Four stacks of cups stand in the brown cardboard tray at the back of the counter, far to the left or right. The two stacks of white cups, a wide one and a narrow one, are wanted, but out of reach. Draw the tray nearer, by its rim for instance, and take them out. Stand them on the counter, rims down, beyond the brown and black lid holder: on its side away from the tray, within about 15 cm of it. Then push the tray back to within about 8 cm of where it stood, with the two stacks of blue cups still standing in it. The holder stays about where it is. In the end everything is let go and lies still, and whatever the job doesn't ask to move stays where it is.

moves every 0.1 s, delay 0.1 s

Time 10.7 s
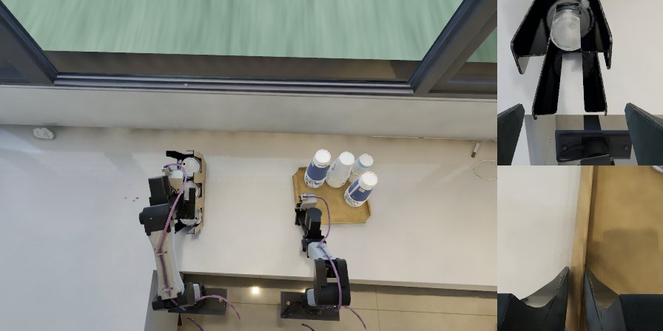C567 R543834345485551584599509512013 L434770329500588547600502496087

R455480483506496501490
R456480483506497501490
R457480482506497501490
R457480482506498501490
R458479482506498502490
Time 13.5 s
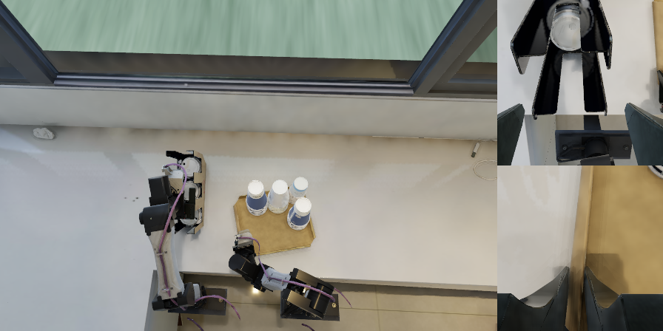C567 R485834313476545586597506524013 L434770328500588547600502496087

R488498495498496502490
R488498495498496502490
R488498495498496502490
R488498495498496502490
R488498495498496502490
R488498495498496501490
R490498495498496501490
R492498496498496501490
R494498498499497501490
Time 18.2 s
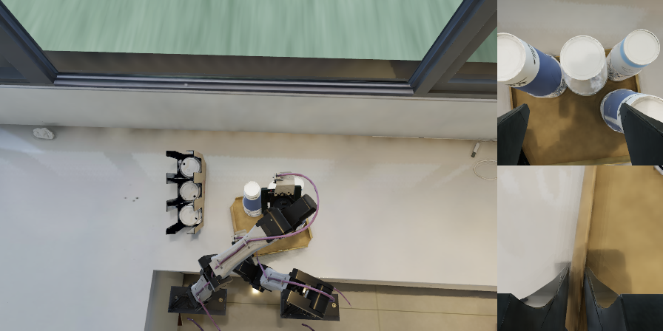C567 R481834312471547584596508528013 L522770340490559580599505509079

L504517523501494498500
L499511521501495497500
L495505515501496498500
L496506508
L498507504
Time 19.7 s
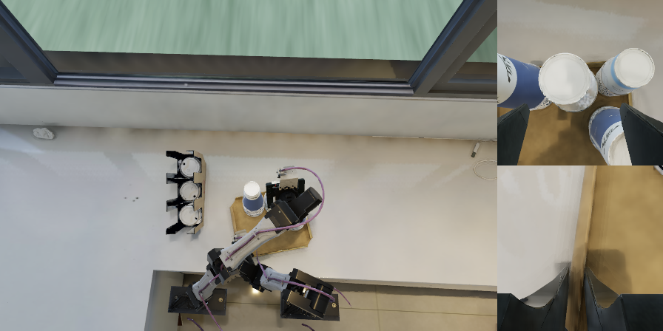C567 R481834312471547584596508528013 L524774346487559580599502514078

L499503502
L500503502
L500503502
L500502501
L500502501
L500502502
L500502501
L500502501
L500502501
L500502501
L500502501
L497508503498499500500
L494514505497499500500
L492522507496499500500
L491522507496499499500
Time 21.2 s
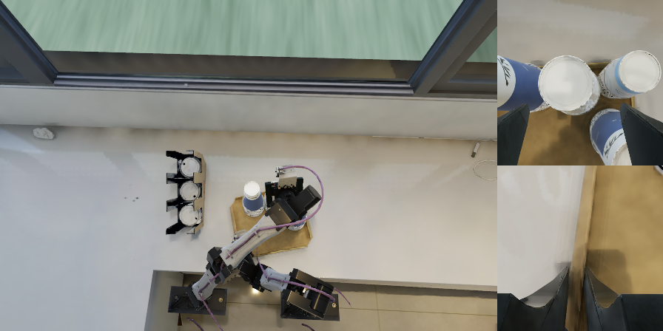C567 R481834312471547584596508528013 L523781349485561578599504516079

L491517507496500498500
L491511507497500497500
L493508508498501497500
L494509508498502497500
L495505506499502498500
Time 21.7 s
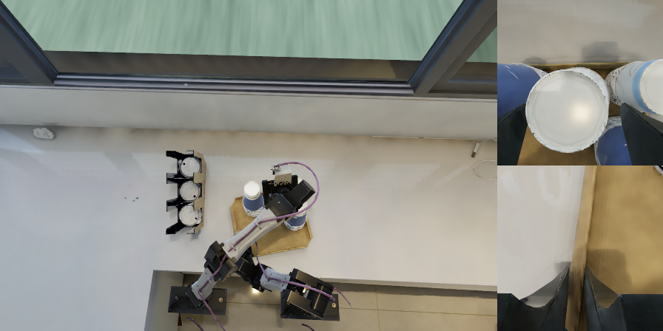C567 R481834312471547584596508528013 L520793354484565574598503519078

L495503503
L497496499499503500460
L498492497499503500460
L499488498500503499460
L499488498500503499460
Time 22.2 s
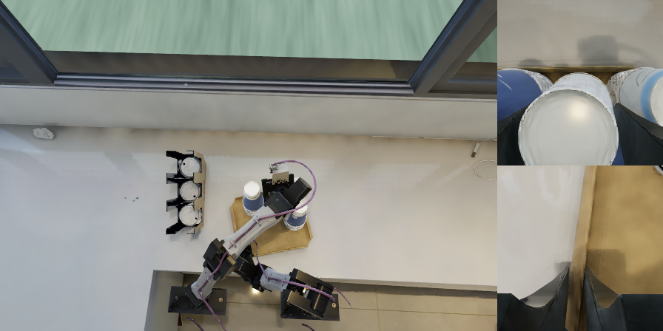C567 R481834312471547584596508528013 L519797356484567573598503519068

L499488497500503499460
L499488497
L499488497
L499488497
L499488497
L499488497
L500488497
L500489498
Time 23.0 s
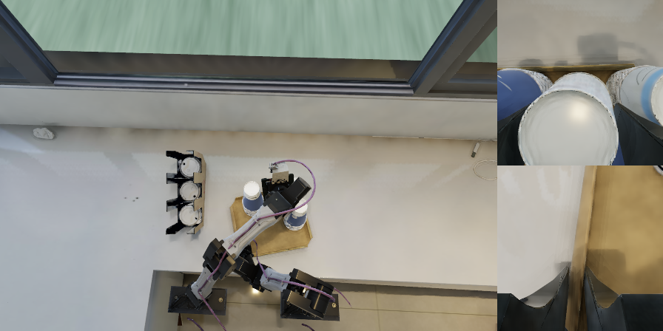C567 R481834312471547584596508528013 L519797355485568572598504517068

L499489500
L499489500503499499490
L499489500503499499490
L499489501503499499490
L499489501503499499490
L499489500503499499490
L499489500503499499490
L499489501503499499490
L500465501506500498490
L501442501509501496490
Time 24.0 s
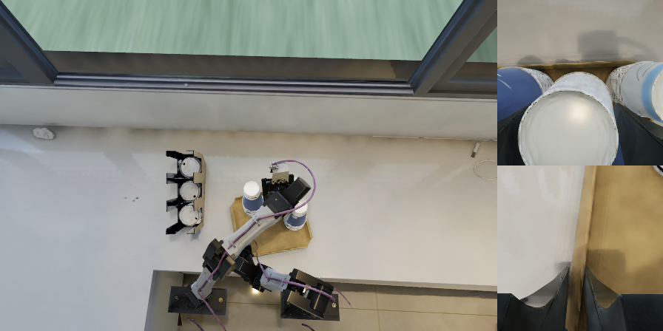C567 R481834312471546584596508528013 L519796354486569571599505516068

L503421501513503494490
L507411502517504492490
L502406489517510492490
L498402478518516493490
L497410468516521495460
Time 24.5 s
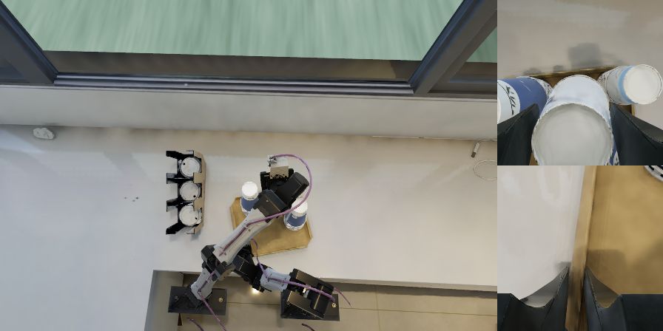C567 R481834312471547584596508528013 L518766352498560580600495506029

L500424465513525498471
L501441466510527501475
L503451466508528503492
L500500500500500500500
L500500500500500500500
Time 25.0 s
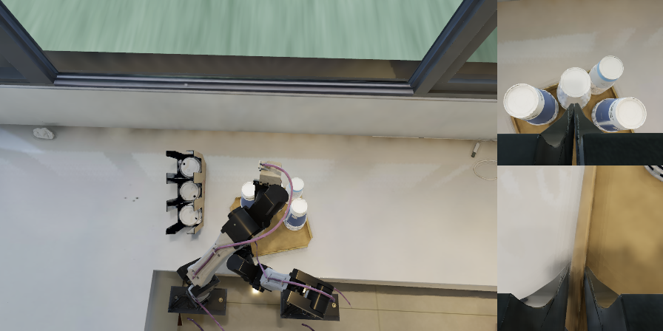C567 R481834312471547584596508528013 L513739339523548584597493477000

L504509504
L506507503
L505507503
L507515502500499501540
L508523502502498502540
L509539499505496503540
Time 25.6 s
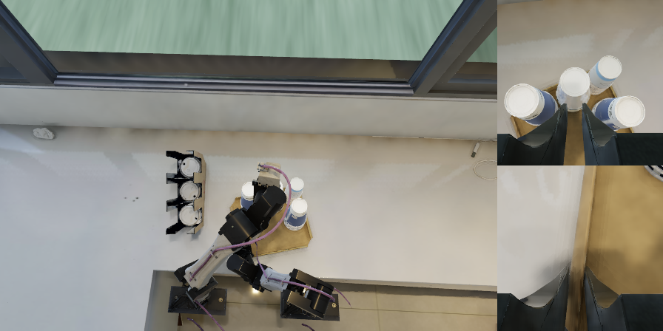C567 R481834312471547584596508528013 L514743340523548585597492478039

L508548497508494505539
L506558494508493507533
L504562496508491508515
L501561500507492508500
L500558502505492507500
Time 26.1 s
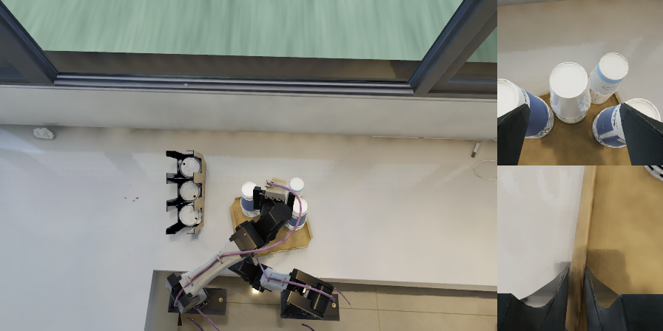C567 R481834312471547584596508528013 L519764339518538591598497482078

L497550503503494505500
L498544503502495504500
L498533502502497502500
L498526502501497502500
L498517501501497502500
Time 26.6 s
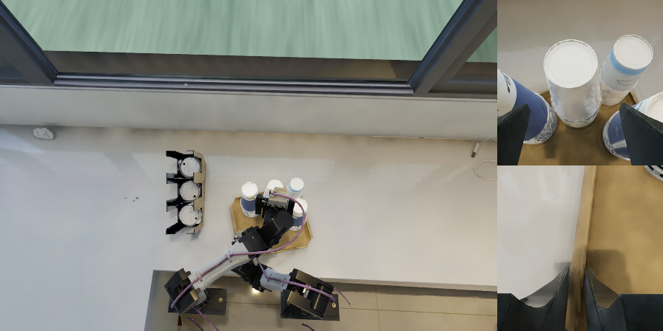C567 R481834312471547584596508528013 L519780341514536592599501484078

L499509500
L500507500
L500506500
L500506500
L500507500
L500507500
L500507500
L500507500
L500507500
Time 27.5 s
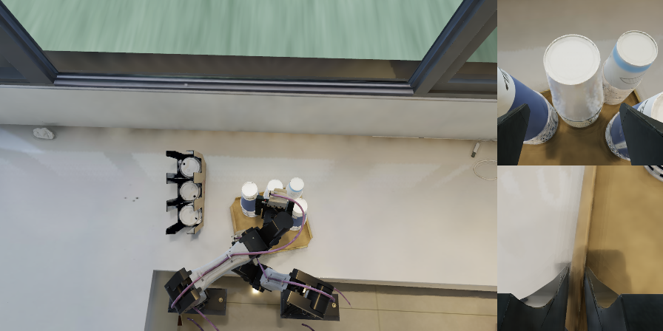C567 R481834312471546584596508528013 L518781341513536592599502485078

L500506500
L501505500
L503505500
L503505499
L504505499
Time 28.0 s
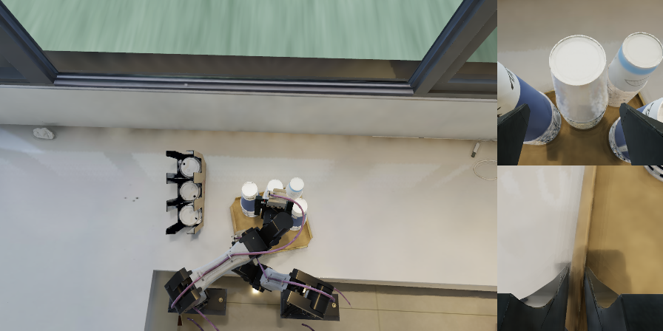C567 R481834312471546584596508528013 L517781341511535593599503487078

L504513502
L505521505499501499500
L505530508
L505536510497502501500
L505536516497502502500
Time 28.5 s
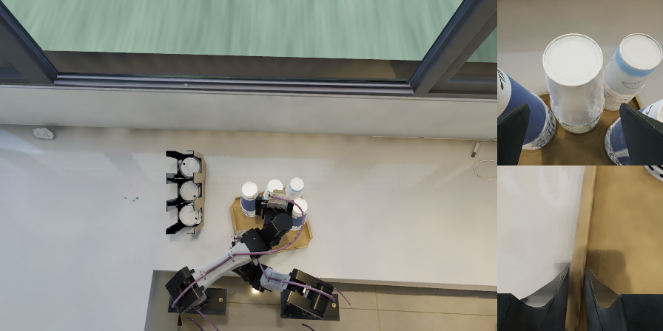C567 R481834312471546584596508528013 L519786343512533594599500487078

L504534521497502502500
L504527526497502502500
L504523528496503502500
L505517526497503502500
L508508525499503500500
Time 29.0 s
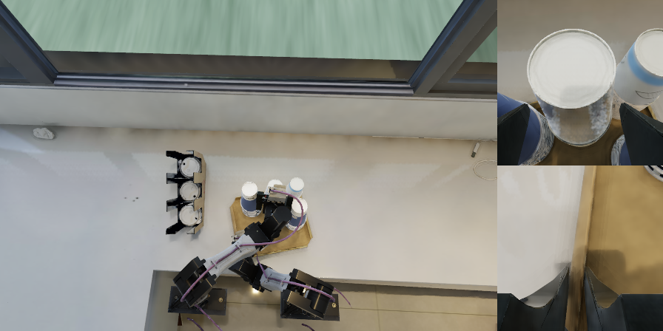C567 R481834312471546584596508528013 L519797352510536593599503488078

L510498518500503498460
L509494512500503498460
L506494509500501498460
L506494509500501498460
L505493509501501498460
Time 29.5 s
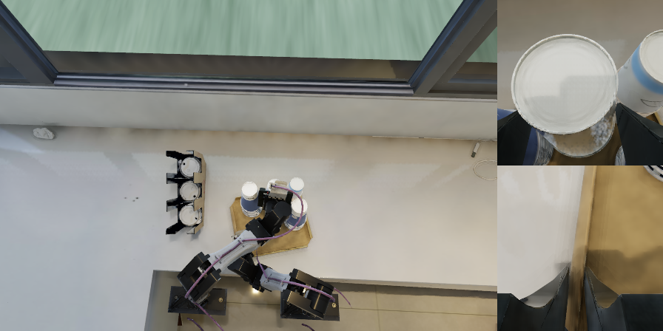C567 R481834312471546584596508528013 L520798354512537592599503486071

L505494509
L505494508
L505494508
L505494508
L505494508
L505494508
L505494508
L504495506
L503495504
L503496503
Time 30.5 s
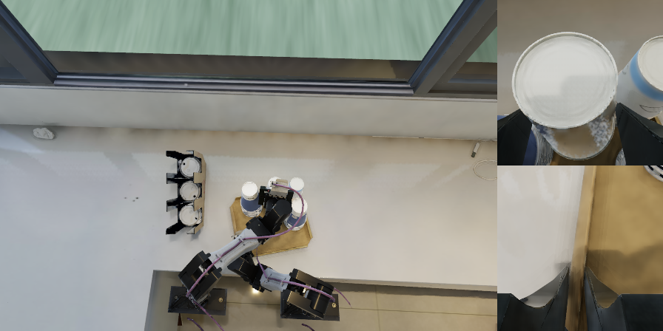C567 R481834312471546584596508528013 L521798355512536592599504485071

L503496503
L503496502
L503496502
L503496502
L503496502
L503496502
L502496502
L502496501
L502496501
L501496501
L501496501
L501497501
L501496500
L501497500
L501497500
L501496501
L501496500
L501496500500500498514
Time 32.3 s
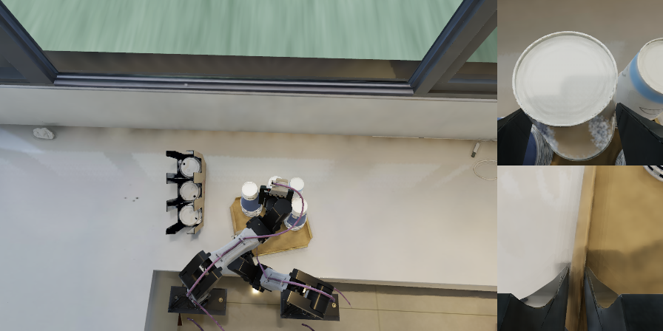C567 R481834312472546584596508528013 L521798356513536592599503485071

L501496500500500498509
L501496500500500498508
L500501498
L500504501
L500506504
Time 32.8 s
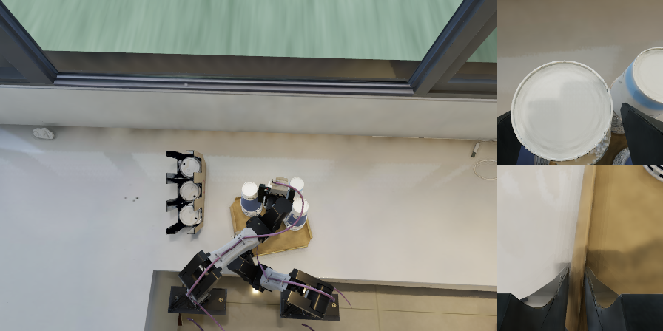C567 R481834312472546584596508528013 L522796357514535593599501485080

L500506504
L500507501
L501506498
L501505498
L500505498
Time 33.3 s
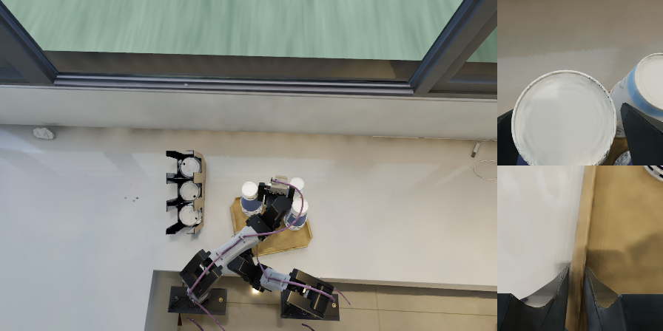C567 R481834312472546584596508528013 L522796358514535593599501485080

L501505498
L501505498
L500505498
L500505498
L500505498
L500505498
L500505498
L500505498
L499505498499500501460
L497505498499500501460
L498504498499500500460
L498504498499500500460
L498504498499500501460
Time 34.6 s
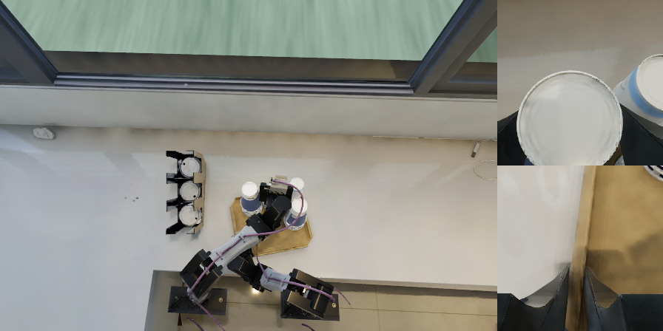C567 R481834312472546584596508528013 L521796358513535593599501486068

L498504498
L498504498
L498504498
L498504498
L498504498
L498504498
L499504498
L498504498
L498504498
L499504498
L498504498
L498504498
L501499500500499500490
L504493503501499499490
L504488503502498498490
L504483503504498497490
L504478504505498496490
L503474504506498495490
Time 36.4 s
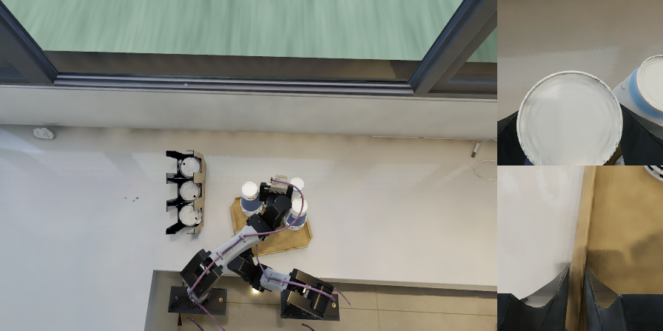C567 R481834312472546584596508528013 L521796358513536593599501486068

L501460502507498494490
L500445499508498493490
L499430497509498493490
L499415495511497491490
L500404494513498490490
L500400491514500489490
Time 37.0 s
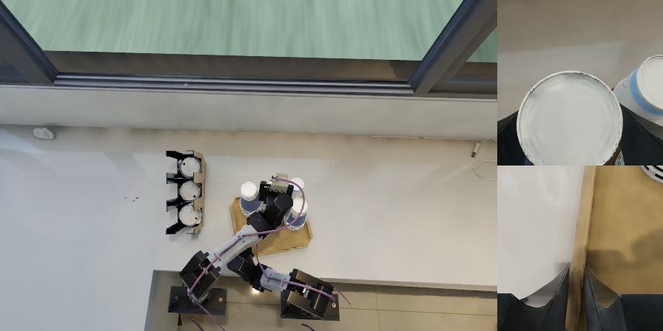C567 R481834312472546584596508528013 L520789357511538592599503487068

L501400486513502490490
L500403482511504491490
L500402478511508492490
L499400475511510491490
L497397469511514491490
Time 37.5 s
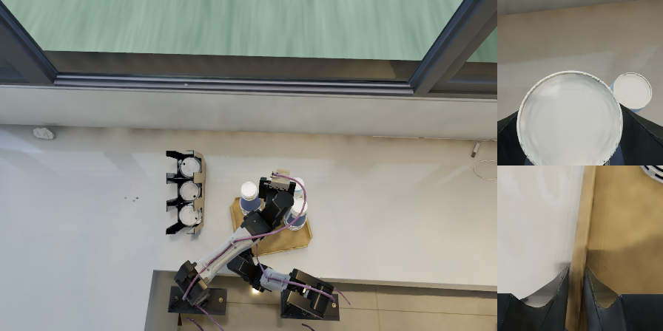C567 R481834312472546584596508528013 L521768352518537591598501480068

L495396465511517491490
L490398460511520492490
L486400457512521492490
L479405454512522493490
L473410451512523493490
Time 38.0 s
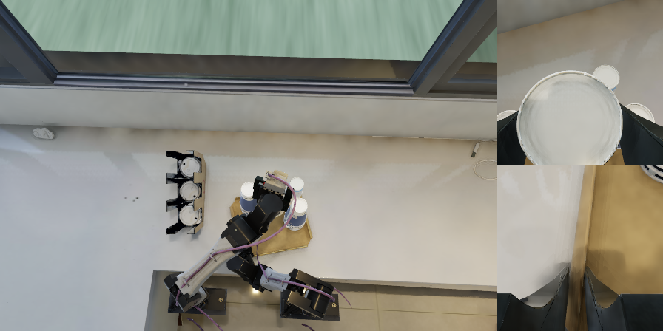C567 R481834312472546584596508528013 L518744339538536585591499459068

L464418451511520494490
L455425453511516494490
L446438458511507494490
L440451464511500495490
L435468472508492496490
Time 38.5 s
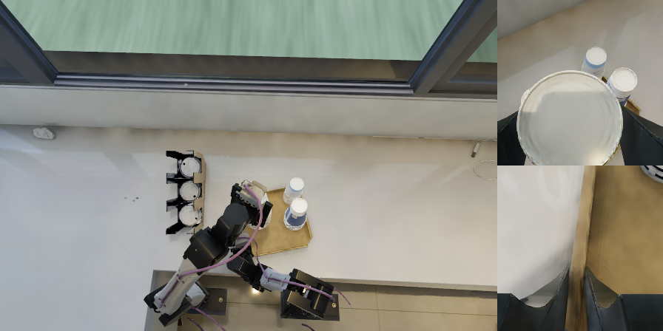C567 R481834312472546584596508528013 L500728324550536579585499447068

L432481479507486498490
L431486482506484499490
L432491483505483500490
L433489486506483500490
L435488485506483501490
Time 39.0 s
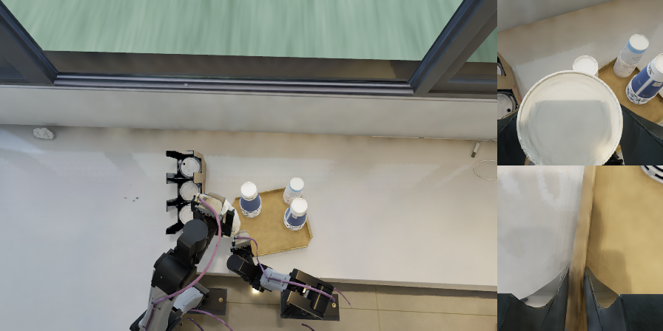C567 R481834312471546584596508528013 L471726319530535589595499469068

L439486485507485502490
L443484486507487503490
L444484494507489503490
L446485501505491504490
L449483503506494504490
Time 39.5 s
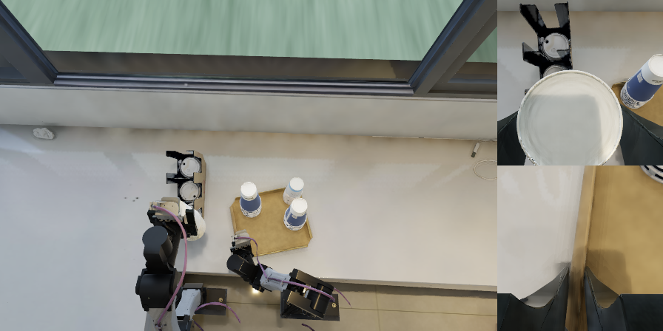C567 R481834312471546584596508528013 L439727318497536593600500503068

L452482501506495505490
L450482502507495506490
L450480502508495507490
L449488509507496507490
L450498515505497506490
